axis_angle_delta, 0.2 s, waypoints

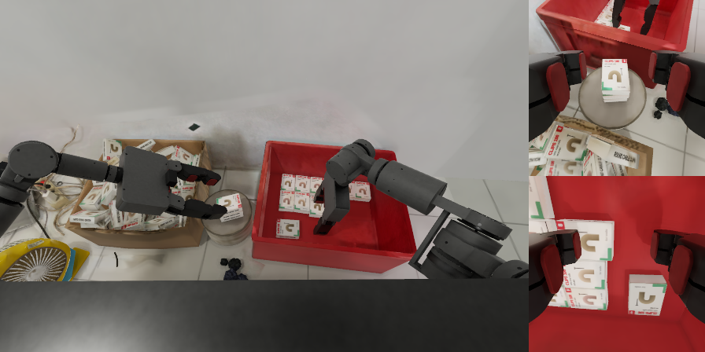R 577 -211 40, 8 6 -100, -99 11 -7, 106. L 549 159 261, 18 -72 -67, -98 -21 -4, 106. Base. Camera 138 1 968, 57 0 -82, 0 -100 -1

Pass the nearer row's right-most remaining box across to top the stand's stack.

right position: -2.2 0.1 0.1; rotation: -0.08 0.96 0.27 1.2; gripper: 10.6
left position: 0.0 0.0 0.1; rotation: -0.53 -0.81 -0.25 0.1; gripper: 10.5
base: 0.0 0.0 0.2
